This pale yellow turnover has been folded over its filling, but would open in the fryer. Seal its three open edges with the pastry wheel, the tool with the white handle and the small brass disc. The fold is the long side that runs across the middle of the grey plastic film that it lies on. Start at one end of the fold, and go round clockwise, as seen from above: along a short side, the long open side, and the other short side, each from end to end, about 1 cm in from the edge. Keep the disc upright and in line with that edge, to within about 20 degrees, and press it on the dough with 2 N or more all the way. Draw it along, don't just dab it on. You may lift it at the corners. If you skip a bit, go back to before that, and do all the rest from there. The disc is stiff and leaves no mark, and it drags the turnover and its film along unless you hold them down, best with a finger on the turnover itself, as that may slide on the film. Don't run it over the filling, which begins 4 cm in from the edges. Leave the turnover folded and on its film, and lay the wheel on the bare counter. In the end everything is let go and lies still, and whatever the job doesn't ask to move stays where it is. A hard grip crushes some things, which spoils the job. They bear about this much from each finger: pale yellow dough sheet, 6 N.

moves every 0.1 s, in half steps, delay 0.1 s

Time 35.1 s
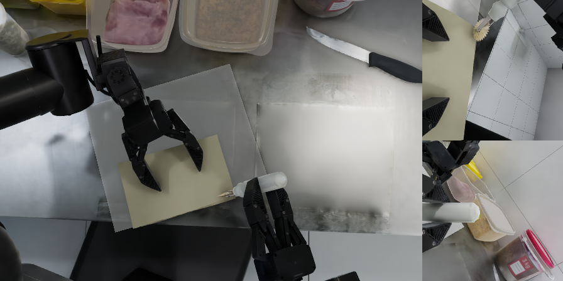C583 R510687253474515595582556513027e550612164 L474711253537560429411500455080e384636263

R511508501 L494506500
R511508501 L494506500
R511508501 L494506500
R511508501 L494506500
R511508501 L494506500
R511508501 L494506500
R509508502 L494506500
R509508502 L494506500
R511508501 L494506500
R511508501 L494506500
R509508502 L494506500
R509508502 L494506500
R515506502 L494506500
R521506503 L494506500
R508506498498500501490 L494506500
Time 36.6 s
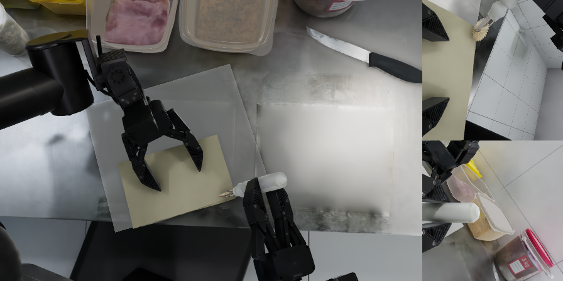C583 R511687253474515596582556513027e549613163 L474711253537560429411500455080e384636263

R491504496 L494506500
R471504491497500503490 L494506500
R455506485 L494506500
R441506480497498505490 L494506500
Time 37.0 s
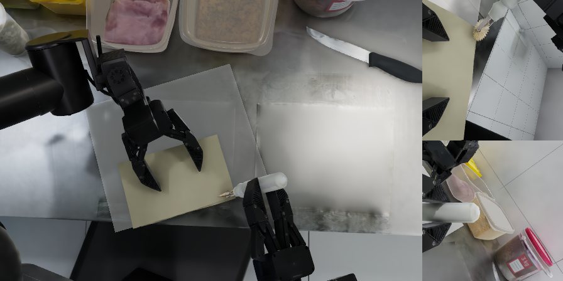C583 R509687253475515596582556512027e549613163 L474712253537560429411500455080e384636263

R441508480497498505490 L494506500
R448508483 L494506500
R450508482 L494506500
R450508482497498505490 L494506500
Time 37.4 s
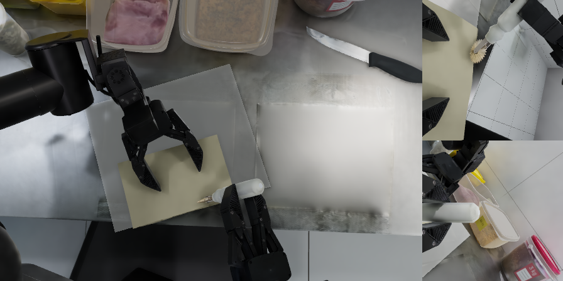C583 R500687250475515596581557512027e545615162 L474712253537560429411500455080e384636263

R447510481495498505490 L494506500
R452508483 L494506500
R459508486 L494506500
R468508488e478506485 L494506500
